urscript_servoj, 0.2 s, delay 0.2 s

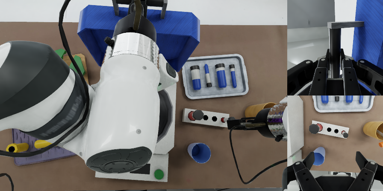R joints 61 -27 -42 -122 -18 100 23, 448 -318 271, 0 0 -100, 7 -100 0, 88. L joints -13 16 -31 -78 60 139 29, 710 10 492, 90 -7 -43, -43 3 -90, 20. Camera 444 9 851, 16 -2 -99, 0 -100 2
servoj([1.0713, -0.4701, -0.7409, -2.1218, -0.3154, 1.7509, 0.3996]) # right
rq_move(0) # right
servoj([-0.2303, 0.2718, -0.5367, -1.3594, 1.0551, 2.4228, 0.5005]) # left
rq_move(197) # left

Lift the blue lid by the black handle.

servoj([-0.2594, 0.3732, -0.5085, -1.2600, 1.1234, 2.4371, 0.4809]) # left
rq_move(255) # left
